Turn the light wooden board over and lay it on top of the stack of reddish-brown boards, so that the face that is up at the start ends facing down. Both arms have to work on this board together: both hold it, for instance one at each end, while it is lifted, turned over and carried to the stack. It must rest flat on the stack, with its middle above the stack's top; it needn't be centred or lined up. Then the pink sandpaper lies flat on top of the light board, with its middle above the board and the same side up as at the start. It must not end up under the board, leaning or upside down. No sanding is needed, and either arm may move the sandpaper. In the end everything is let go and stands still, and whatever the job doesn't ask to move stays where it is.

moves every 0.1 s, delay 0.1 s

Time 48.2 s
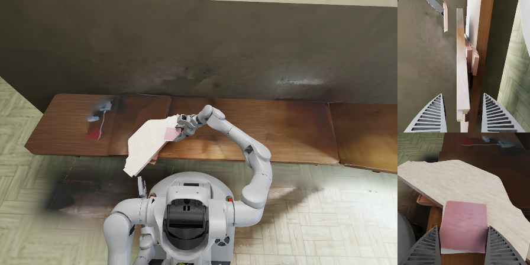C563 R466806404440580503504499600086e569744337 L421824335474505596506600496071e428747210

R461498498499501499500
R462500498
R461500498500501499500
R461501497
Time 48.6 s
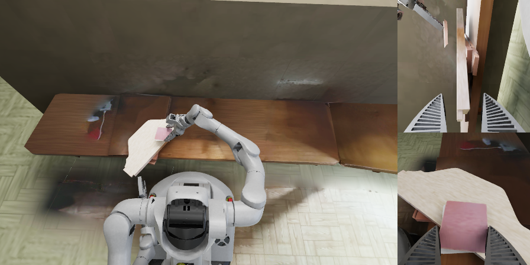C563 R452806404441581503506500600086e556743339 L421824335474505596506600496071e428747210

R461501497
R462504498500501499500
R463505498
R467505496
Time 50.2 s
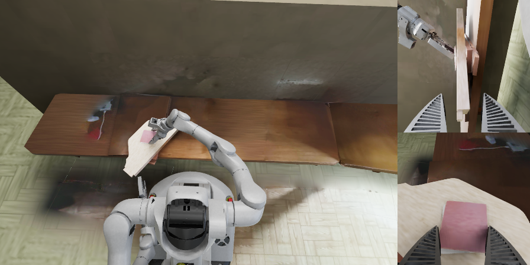C563 R428817403444583505508500600086e530741336 L421824335474505596506600496071e428747210

R498502498
R499501499
R499501499
R499501499
R499501498
R499501498
R499501499
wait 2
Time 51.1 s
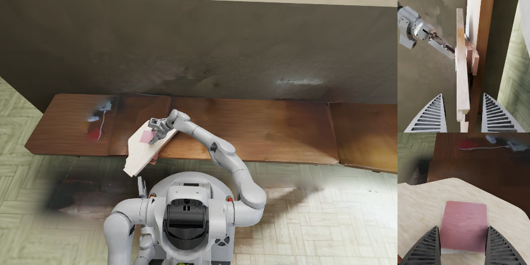C563 R428818403444583505508500600086e529741336 L421824335474505596506600496071e428747210

R499500498
R499500498
hold
hold
hold
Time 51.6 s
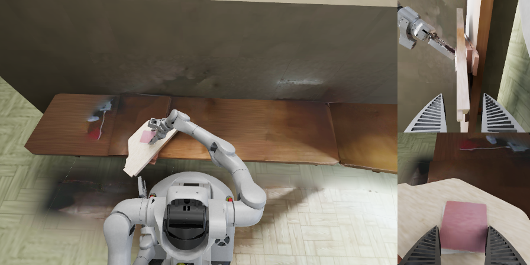C563 R427818403444582504507500600086e529741336 L421824335474505596506600496071e428747210

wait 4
R500500500500500500522
R500500500500500500522
R500500500500500500513
hold
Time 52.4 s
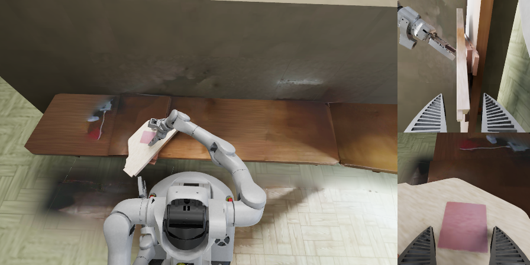C563 R427818403444582504507500600106e530741336 L421824335474505596506600496071e428747210

hold
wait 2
R502487500
R503474500
R507457500
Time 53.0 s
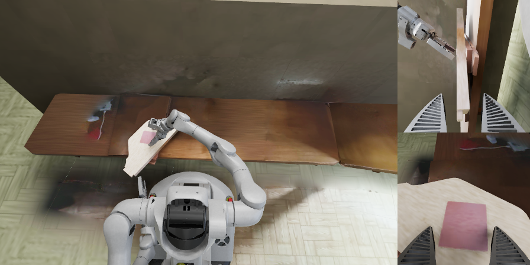C563 R428816402444583505507499600107e531741337 L421824335474505596506600496071e428747210

R510447500
R515444501
R517444500
R510465501
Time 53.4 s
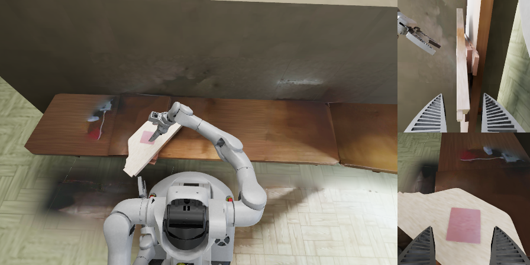C563 R433797402444583505507500600107e537736342 L421824335474505596506600496071e428747210

R503486501
R499496499
R499496498
R498496498
R498496498
R498496498
R498497498
R498497498
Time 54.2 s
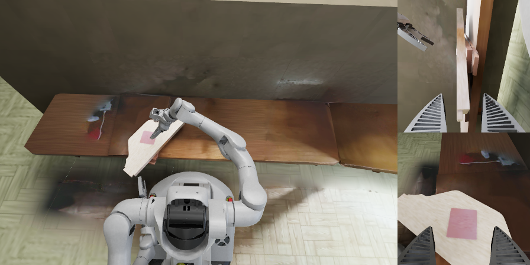C563 R435791403444583505508499600107e540734344 L421824335474505596506600496071e428747210

R499497499
R499497499
R499497499
R499497499
R499497499
R499498499
hold
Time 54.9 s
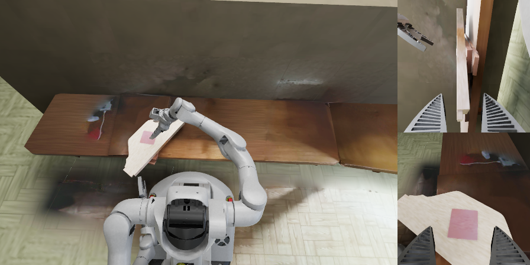C563 R435791402444583505508499600107e540734344 L421824335474505596506600496071e428747210

hold
hold
hold
hold
